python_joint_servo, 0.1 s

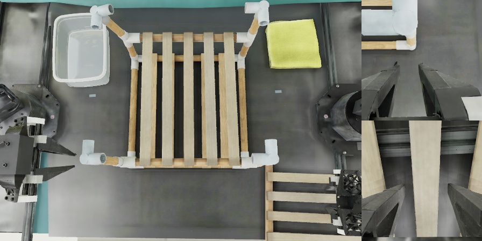R joints 70 -6 53 0 43 -108, -217 -384 26, 0 0 -100, -100 4 0, 42. L joints -55 -37 43 36 64 -65, -132 240 241, 0 -65 -76, -100 0 -1, 18. Camera -163 -1 811, 20 2 -98, 1 -100 -2
right.servo_j([1.225, -0.113, 0.928, 0.005, 0.751, -1.882])
right.gripper.move(0.042)
left.servo_j([-0.956, -0.645, 0.747, 0.632, 1.116, -1.128])
left.gripper.move(0.018)

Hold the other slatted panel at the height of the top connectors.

right.servo_j([1.227, -0.112, 0.930, 0.006, 0.754, -1.878])
left.gripper.move(0.017)
